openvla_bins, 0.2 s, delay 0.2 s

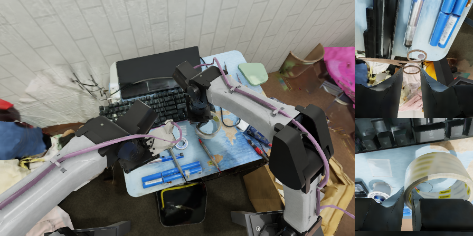R 68 24 692, -1 31 95, 100 -7 4, 9. L -130 131 588, 14 33 93, 44 82 -36, 27. Camera 697, 0 -40 -92

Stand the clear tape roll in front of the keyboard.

128 130 132 128 128 128 0 128 128 128 128 128 128 0
